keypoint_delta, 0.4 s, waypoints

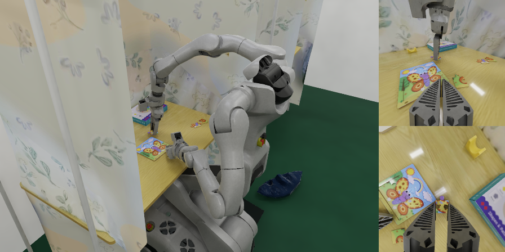R -201 1029 1461, -14 99 3, -34 -7 94, 38. L -109 1041 1322, -36 49 79, 91 1 41, 4. Camera 1061, 0 56 83, 100 0 0

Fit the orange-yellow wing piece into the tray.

R505500429538499508502504474 L500500500504500502496500498
